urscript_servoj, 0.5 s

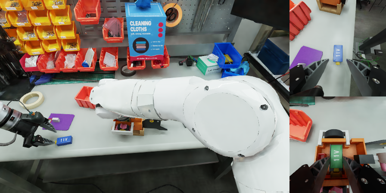R joints 40 -102 -50 -76 -158 8 -50, 534 51 73, 46 -9 -88, -19 -98 0, 32. L joints 147 38 -117 -55 -65 -14 -77, 476 364 55, 4 -47 -88, -100 -10 1, 47. Camera 96 17 658, 68 -8 -73, -12 -99 0
servoj([0.6975, -1.7781, -0.8650, -1.3245, -2.7542, 0.1342, -0.8770]) # right
rq_move(159) # right
servoj([2.5724, 0.6699, -2.0361, -0.9624, -1.1287, -0.2428, -1.3526]) # left
rq_move(111) # left

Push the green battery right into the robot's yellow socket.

servoj([0.7212, -1.7753, -0.8491, -1.3724, -2.7418, 0.1050, -0.8770]) # right
rq_move(255) # right
rq_move(109) # left
